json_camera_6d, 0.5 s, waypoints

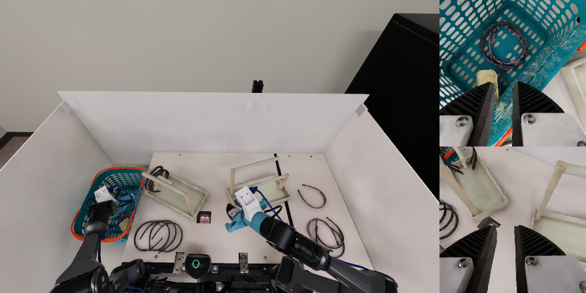R 54 215 666, -41 -2 91, 83 -43 36, 20. L -455 281 834, -25 25 93, 76 -55 35, 19. Camera 923, 1 -64 -77
{"right": {"position": [0.054, 0.215, 0.666], "rotation": [-0.380, -0.904, -0.196, 0.828, -0.427, 0.364], "gripper": 0.020}, "left": {"position": [-0.455, 0.281, 0.834], "rotation": [-0.605, -0.794, 0.054, 0.756, -0.552, 0.353], "gripper": 0.019}}

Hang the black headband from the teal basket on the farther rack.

{"right": {"position": [0.055, 0.218, 0.669], "rotation": [-0.386, -0.903, -0.187, 0.829, -0.429, 0.359], "gripper": 0.020}, "left": {"position": [-0.508, 0.322, 0.892], "rotation": [-0.756, -0.646, 0.106, 0.621, -0.658, 0.426], "gripper": 0.018}}
